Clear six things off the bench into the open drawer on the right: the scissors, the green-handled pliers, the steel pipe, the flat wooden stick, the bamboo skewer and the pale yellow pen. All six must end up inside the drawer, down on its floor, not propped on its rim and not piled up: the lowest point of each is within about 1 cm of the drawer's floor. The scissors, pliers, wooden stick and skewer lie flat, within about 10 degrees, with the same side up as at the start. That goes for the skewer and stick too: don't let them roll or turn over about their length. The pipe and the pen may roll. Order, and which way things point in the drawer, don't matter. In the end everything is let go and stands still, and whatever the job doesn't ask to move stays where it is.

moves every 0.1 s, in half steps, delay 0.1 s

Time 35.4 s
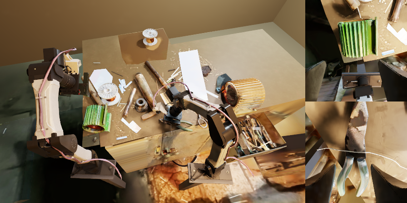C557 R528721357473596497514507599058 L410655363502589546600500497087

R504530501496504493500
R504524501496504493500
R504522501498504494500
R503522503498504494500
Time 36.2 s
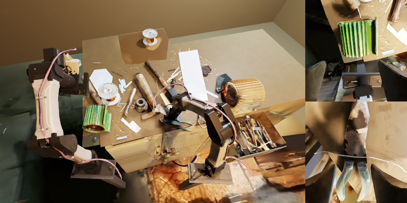C557 R529725357475597495515509598058 L410655363502589546600500497087

hold
R497498503
R497498503
R497498503
R499498502
R499498502
R499498502
R499498502
R499498502
R499498502502500499460
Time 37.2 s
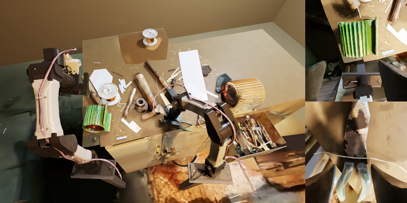C557 R529725357476597495516509598058 L410655363502589546600500497087

R499498502502500499460
R498498501500500500460
R499498502501500502460
R499498502500500500460
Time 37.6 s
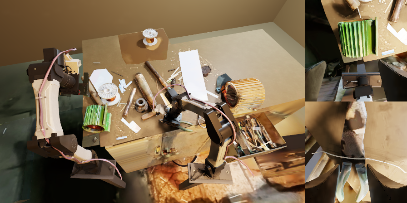C557 R529726357476597495516508598044 L410655363502589546600500497087

R497498482
R496498464
R496498433
R497498405
R504498414
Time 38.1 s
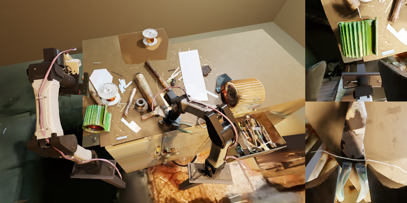C557 R528725354476597497515506599044 L410655363502589546600500497087

R504498416496506501490
R504498416499506502490
R505498418497506503490
R504486424499506502490
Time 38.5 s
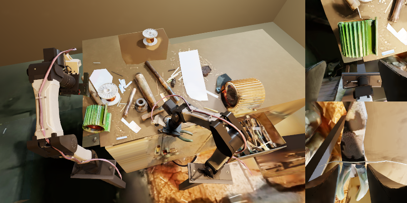C557 R527726341477597496513508599044 L410655363502589546600500497087

R503478435501506504490
R501472442501506504490
R505478457501506502490
R508458467501506502490
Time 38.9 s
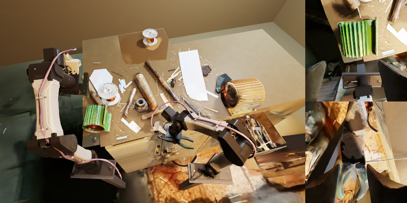C557 R527724329476597495513509599044 L410655363502589546600500497087

R509436471500506500490
R504442484505506503490
R489458507508504508490
R489472513510504508490
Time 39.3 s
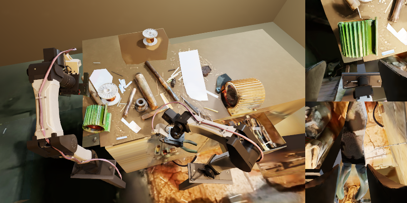C557 R529718323479597491514512598044 L410655363502589546600500497087

R492478510508504506490
R494480510508504506490
R494480510508502506490
R494482508505502505490
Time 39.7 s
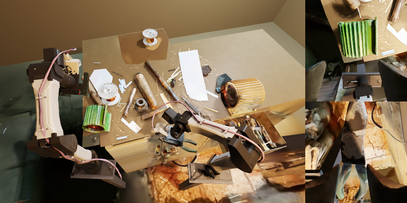C557 R528717324477597493515510598044 L410655363502589546600500497087

R495488505
R499496502
hold
hold
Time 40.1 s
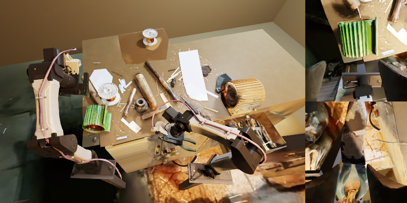C557 R528715325476597495516509598044 L410655363502589546600500497087

hold
hold
hold
hold
